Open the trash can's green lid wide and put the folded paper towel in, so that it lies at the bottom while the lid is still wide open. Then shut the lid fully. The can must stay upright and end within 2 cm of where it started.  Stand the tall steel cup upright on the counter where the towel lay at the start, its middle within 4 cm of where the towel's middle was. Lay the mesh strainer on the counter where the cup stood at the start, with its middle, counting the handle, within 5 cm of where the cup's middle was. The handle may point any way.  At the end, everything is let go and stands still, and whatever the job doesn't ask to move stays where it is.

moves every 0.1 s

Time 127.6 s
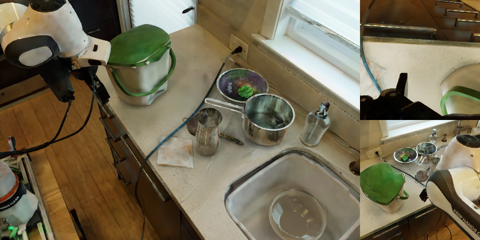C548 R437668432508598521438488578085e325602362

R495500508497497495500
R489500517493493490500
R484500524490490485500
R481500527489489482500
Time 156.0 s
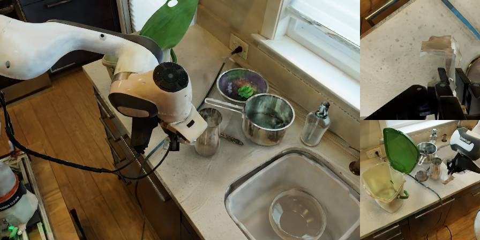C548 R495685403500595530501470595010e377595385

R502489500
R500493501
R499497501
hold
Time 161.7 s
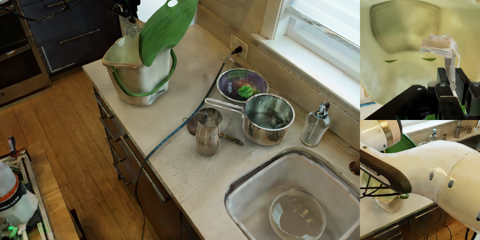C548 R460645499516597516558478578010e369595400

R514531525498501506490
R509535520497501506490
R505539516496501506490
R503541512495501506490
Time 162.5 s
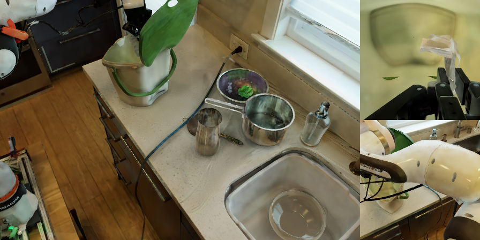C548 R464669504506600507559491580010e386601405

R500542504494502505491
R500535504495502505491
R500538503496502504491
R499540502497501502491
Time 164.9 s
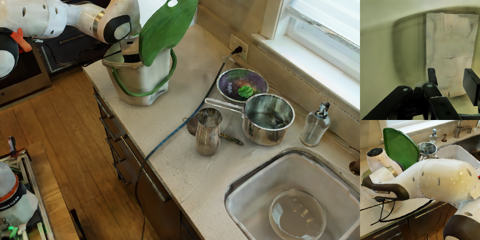C548 R456707494501600500561499579031e386600405

R500501502
R501501502
R501501502
R502480502
R502460502
R503440501
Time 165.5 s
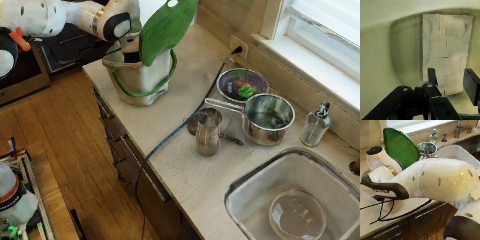C548 R457703495501600502561498579031e385600404

R502427499
R500423496499498500500
R499424495500497499500
R497427491502492498500
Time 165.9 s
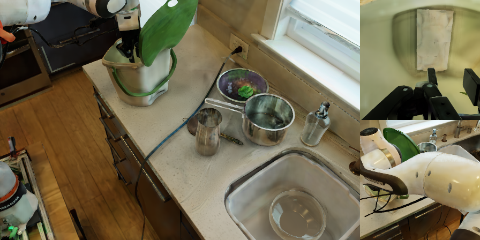C548 R458681496503600504559495581031e378597403

R495430487504488497500
R494431484506485496500
R493431481507484496500
R494451482504489497500
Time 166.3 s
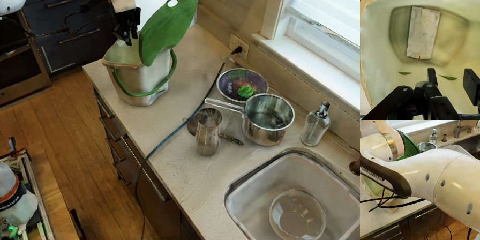C548 R457660494507599513546485588031e368595399

R495472485501494499500
R497492489498497501500
R499503493498499502500
R500506493498500503500
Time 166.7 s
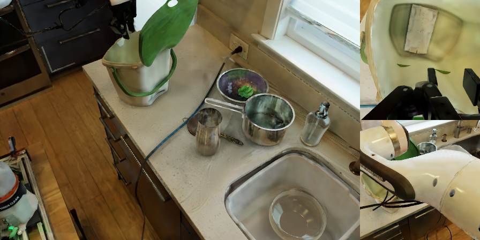C548 R455654492509598515542483589031e364594398

R500506494498500502500
R500504495
R500503498
hold
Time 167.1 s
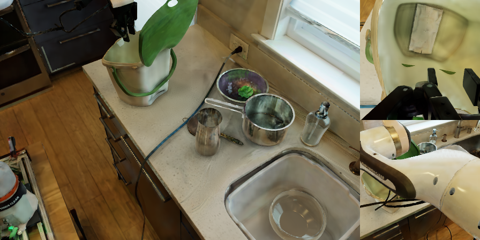C548 R456656490507599513542485589031e364594398

hold
hold
hold
hold
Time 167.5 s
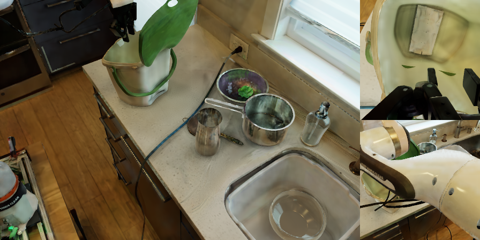C548 R455656491507599513542485590031e364594398

R501498500
R501498500
R501498500
R501498500
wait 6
R499494491499493497506
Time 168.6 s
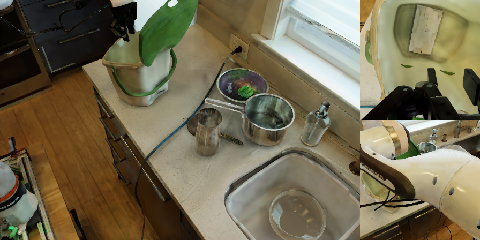C548 R455656491507599513541485590031e364594398

R499487483498486494506
R498480475498480492510
R496476468498477490505
R494476465498476489510
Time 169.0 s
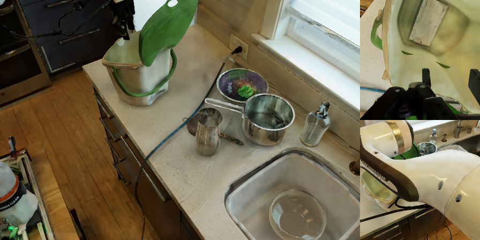C548 R457650486511599513523485596042e360593397

R491479464498475489506
R488480465498475489512
R488481466499474489507
R488482467500474489511
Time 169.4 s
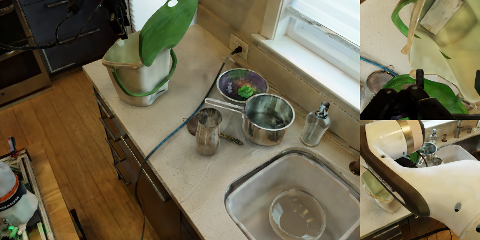C548 R455642477517598513498487599054e351593393

R489482468500474489506
R492482468501473489511
R495481469501472488506
R500482471501472488510
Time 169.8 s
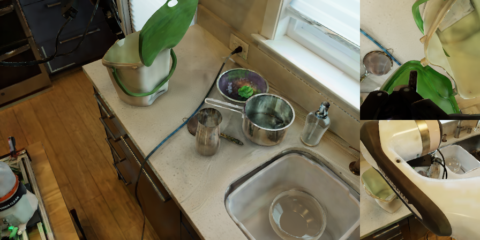C548 R454635467522596516471491595066e342594388

R504483472501473487505
R509485475502473488507
R513487476502473488500
R519489478502474489500
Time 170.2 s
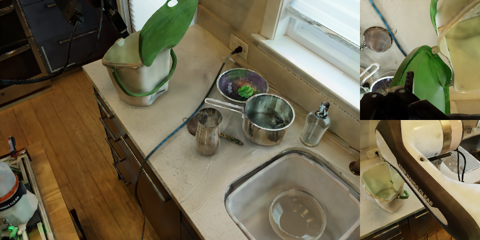C548 R457629458527594521447497585073e338595384

R523490480502475489500
R529490481502475489500
R533490481502474489500
R537491487501474489500
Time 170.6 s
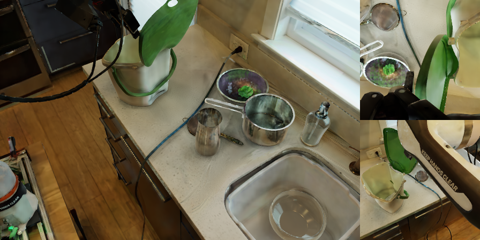C548 R465626450530592527428503570073e340594381

R541492494501476490500
R542495512502481492500
R543497527502486494500
R542500540502491496500
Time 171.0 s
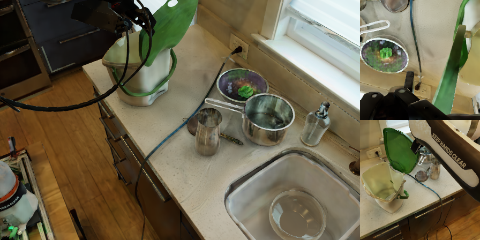C548 R473624449531590531419509558073e345593380

R542501547502494497500
R537501544502496498500
R527499545501498496492
R517496546499499494492
